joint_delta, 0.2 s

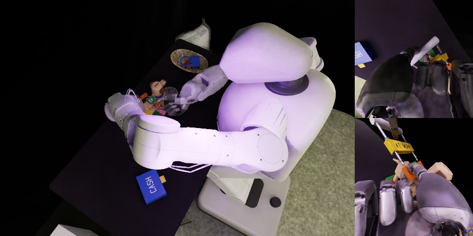R joints 57 -24 11 95 65 -50 28, 476 71 132, 75 66 -3, 17 -14 97, 12, tips -43 -84 195, -42 -103 196, -25 -77 96, -5 -81 91, 14 -87 80. L joints 124 -34 -58 81 -139 -31 26, 525 204 168, 48 16 -86, 4 -99 -16, 16, tips -40 83 193, -40 107 193, -22 72 103, -2 75 100, 16 82 87. Camera 62 534 1045, 27 -43 -86, -85 -53 0

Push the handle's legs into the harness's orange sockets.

R500500500500500500500488t500500500i500500500m500500500r500500500 L520538448499533479469484i500501500
